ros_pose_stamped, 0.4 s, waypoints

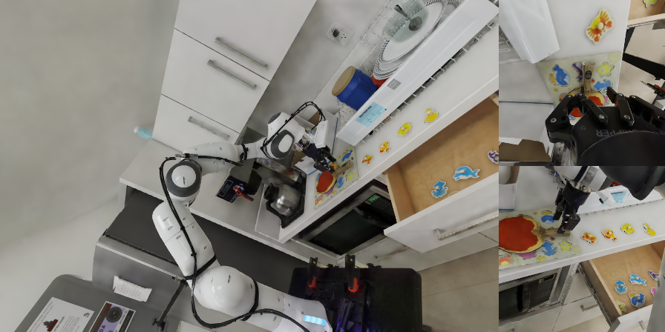R 602 2 73, -5 21 -98, -99 -11 2, 57. Camera -26 -774 567, 49 86 -16, 31 -34 -89
pose: {position: {x: 0.6023, y: 0.0016, z: 0.0727}, orientation: {x: -0.738, y: 0.666, z: 0.088, w: 0.063}}
gripper: {position: 0.0573}

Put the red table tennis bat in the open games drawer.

pose: {position: {x: 0.6131, y: 0.0010, z: 0.0693}, orientation: {x: -0.745, y: 0.657, z: 0.088, w: 0.076}}
gripper: {position: 0.0576}
